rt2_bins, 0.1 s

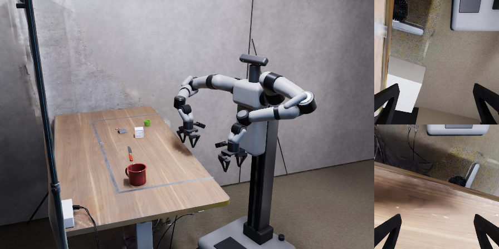R 350 -169 61, 2 2 -100, 0 100 2, 89. L 352 187 57, 2 1 -100, -100 -1 -2, 89. Base. Camera 1455 1287 841, -57 -75 -34, -80 60 0

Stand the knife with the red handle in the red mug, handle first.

0 128 128 128 128 128 128 2 128 128 128 128 128 128 2 132 129 129
